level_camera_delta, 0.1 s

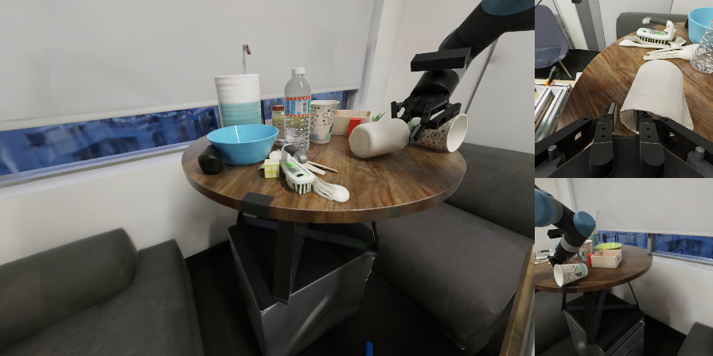R 313 123 422, -61 62 -49, -62 2 78, 24. Camera 178, -2 47 88, 100 5 0

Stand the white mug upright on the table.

R501508499506527493499
